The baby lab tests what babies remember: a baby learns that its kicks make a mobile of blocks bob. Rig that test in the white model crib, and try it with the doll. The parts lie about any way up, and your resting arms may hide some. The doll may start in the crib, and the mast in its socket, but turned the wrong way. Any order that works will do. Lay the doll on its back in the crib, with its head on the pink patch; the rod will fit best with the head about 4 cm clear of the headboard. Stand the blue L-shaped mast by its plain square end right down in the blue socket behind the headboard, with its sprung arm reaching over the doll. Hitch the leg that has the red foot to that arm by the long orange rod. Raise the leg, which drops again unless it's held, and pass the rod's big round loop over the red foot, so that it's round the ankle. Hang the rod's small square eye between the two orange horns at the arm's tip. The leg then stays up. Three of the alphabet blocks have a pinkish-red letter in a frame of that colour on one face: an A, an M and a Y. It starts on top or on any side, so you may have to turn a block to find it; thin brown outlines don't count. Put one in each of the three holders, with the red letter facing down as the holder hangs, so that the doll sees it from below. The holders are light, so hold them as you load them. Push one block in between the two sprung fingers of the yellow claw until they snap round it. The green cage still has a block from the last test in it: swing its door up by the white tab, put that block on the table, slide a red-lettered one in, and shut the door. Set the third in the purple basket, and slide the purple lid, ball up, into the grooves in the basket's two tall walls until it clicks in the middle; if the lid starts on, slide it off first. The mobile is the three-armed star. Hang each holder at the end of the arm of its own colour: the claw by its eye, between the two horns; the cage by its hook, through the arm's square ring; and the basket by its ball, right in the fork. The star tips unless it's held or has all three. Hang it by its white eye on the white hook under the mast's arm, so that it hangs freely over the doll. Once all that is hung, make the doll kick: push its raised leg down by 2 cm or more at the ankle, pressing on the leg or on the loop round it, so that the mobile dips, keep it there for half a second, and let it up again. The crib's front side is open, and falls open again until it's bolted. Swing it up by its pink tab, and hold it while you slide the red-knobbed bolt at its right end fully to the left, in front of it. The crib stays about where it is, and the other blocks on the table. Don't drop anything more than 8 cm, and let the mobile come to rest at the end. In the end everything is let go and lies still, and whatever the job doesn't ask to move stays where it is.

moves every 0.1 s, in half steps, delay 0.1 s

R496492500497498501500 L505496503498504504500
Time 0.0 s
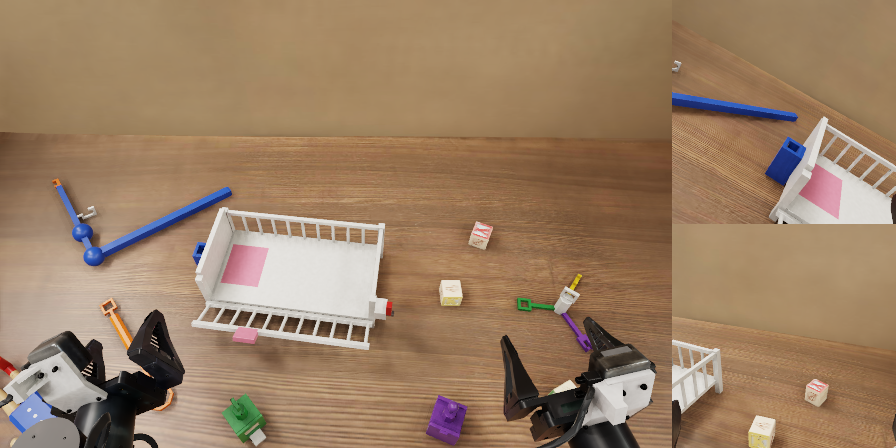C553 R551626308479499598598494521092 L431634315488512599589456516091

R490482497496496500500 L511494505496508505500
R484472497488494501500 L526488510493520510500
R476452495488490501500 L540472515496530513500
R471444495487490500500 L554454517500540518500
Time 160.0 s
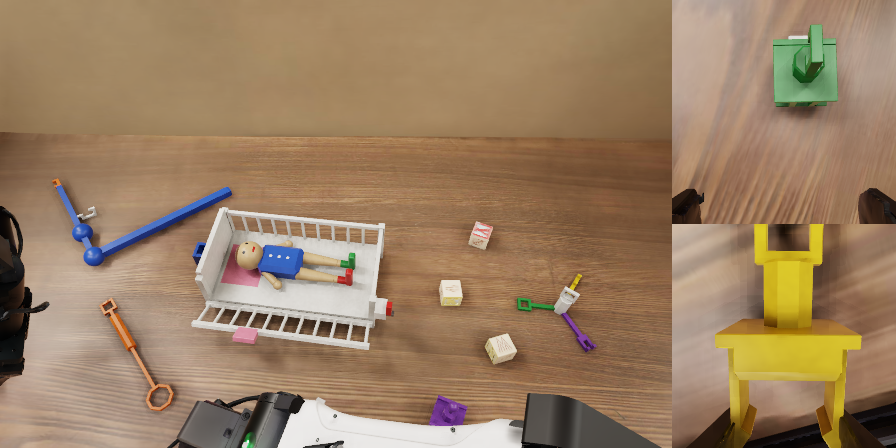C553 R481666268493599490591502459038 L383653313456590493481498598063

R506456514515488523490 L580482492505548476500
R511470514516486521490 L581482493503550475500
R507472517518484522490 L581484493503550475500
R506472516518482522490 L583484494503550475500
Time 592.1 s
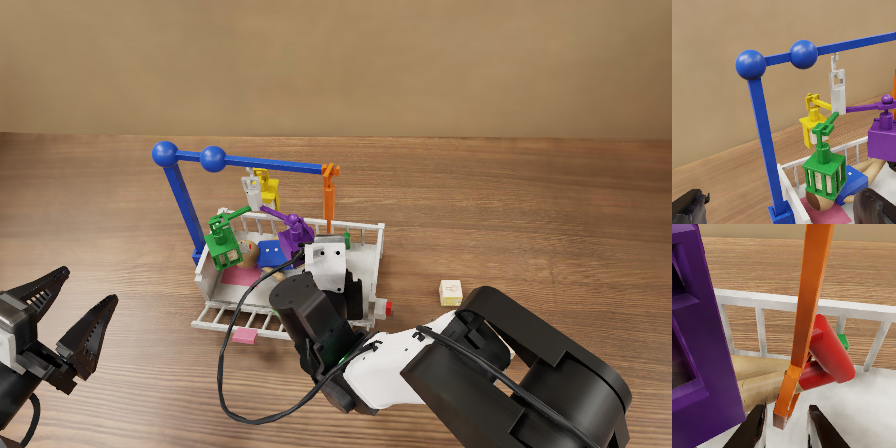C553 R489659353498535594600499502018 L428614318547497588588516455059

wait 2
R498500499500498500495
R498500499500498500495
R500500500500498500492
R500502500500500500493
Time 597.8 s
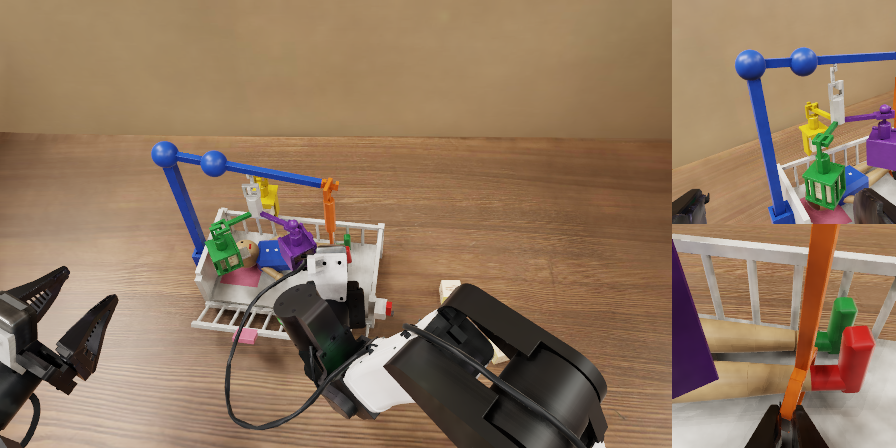C553 R490666353499538592600497503006 L428614318547497588588516455059

R491450505507500508500
R490450506507500508500
R490450506507500508500
R490450506507500508500
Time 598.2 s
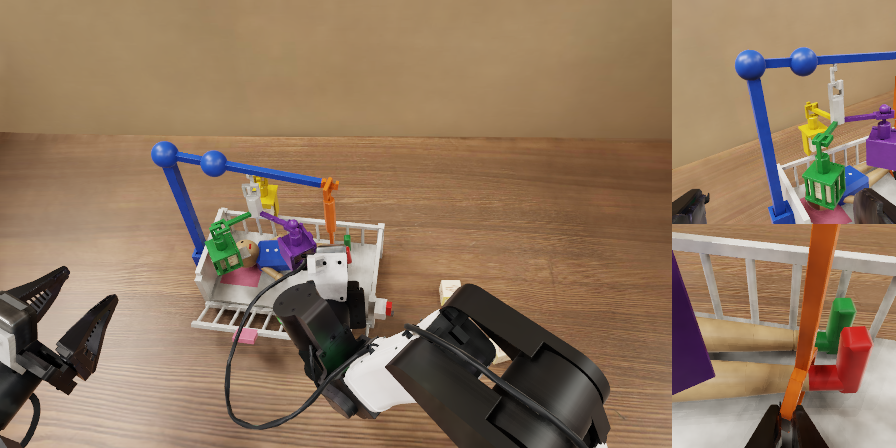C553 R490665352499538592600497503006 L428614318547497588588516455059

R490450506509500509500
R490456506507500508500
R493468505506500505500
R495480506
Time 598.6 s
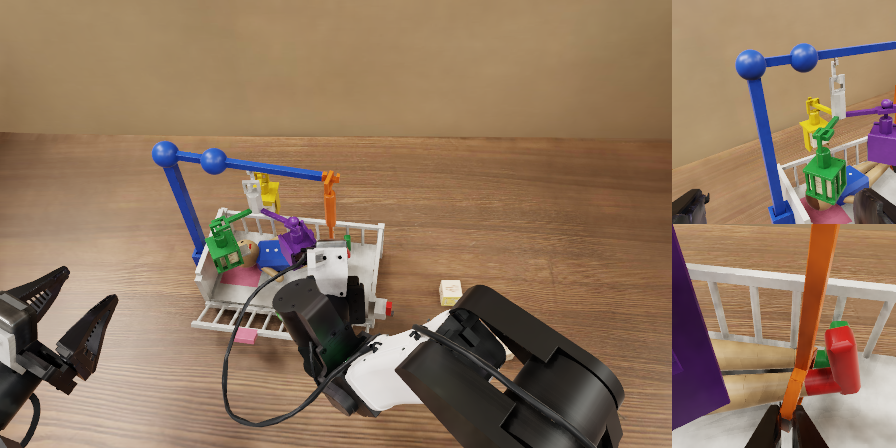C553 R490661353498536593600499502006 L428614318547497588588516455059

R496488505
R496490505
R496492503
R499494502
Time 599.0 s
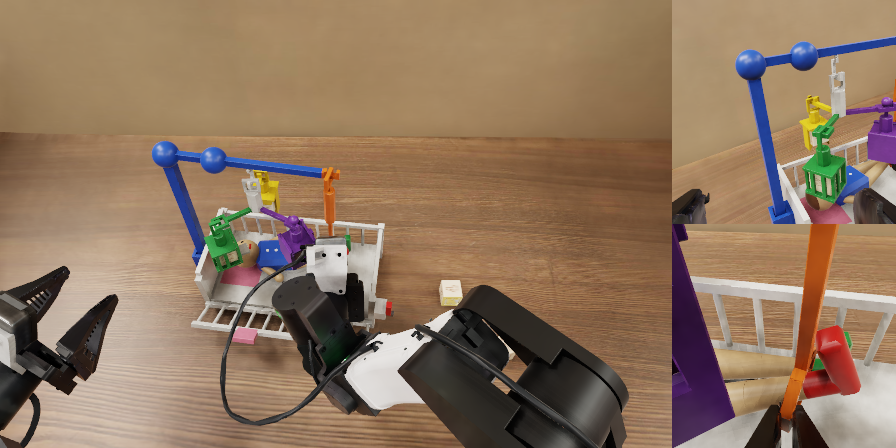C553 R489660353498536593600500502006 L428614318547497588588516455059

R499496502
hold
hold
hold
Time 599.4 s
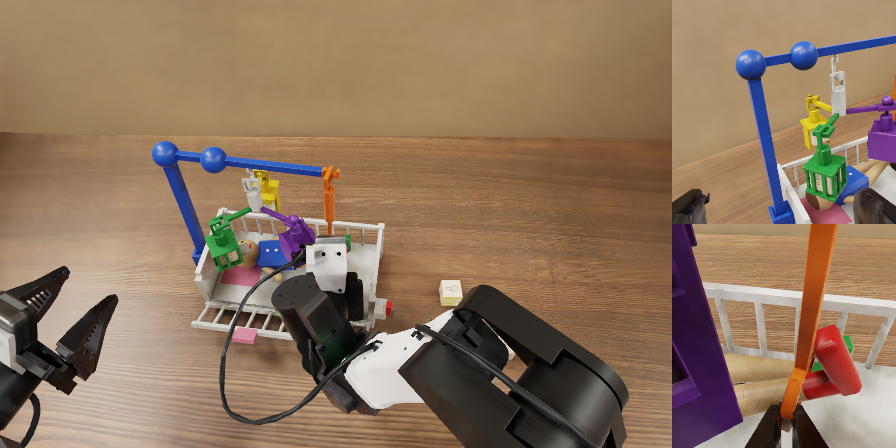C553 R489660353498535593600500502006 L428614318547497588588516455059

hold
hold
hold
R500498500500500500514
R502498501500500500511
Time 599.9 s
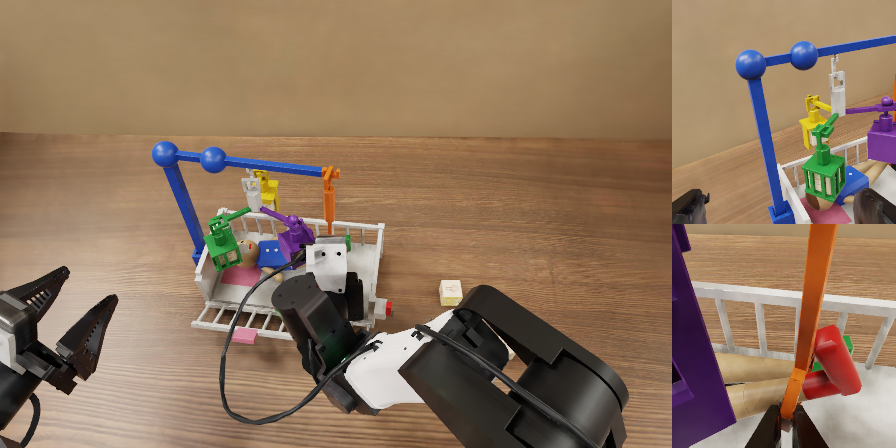C553 R489660353498535593600500503011 L428614318547497588588516455059

R500498500500500500506
hold
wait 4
R500494487
R498490472
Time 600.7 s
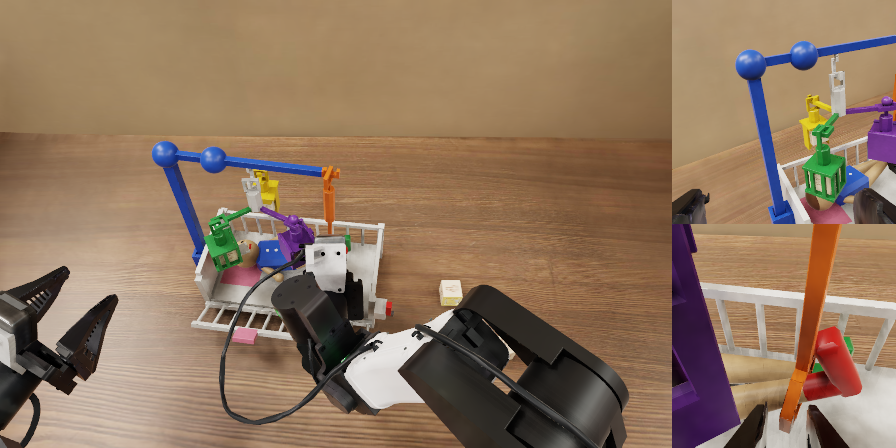C553 R489658353498535594600500503018 L428614318547497588588516455059

R500488462
R501500452
R508514461
R511520463495500496500
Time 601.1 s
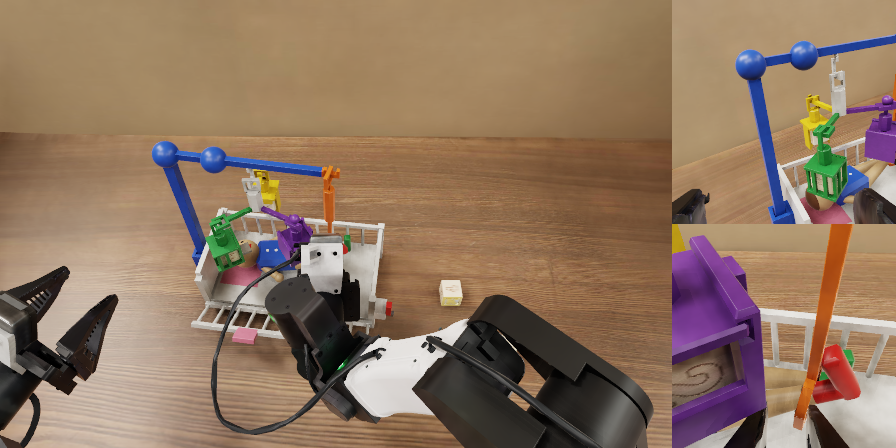C553 R487654350496533594600501504018 L428614318547497588588516455059

R513520464495502496500
R511518468495500496500
R508516470
R510518469495502496500
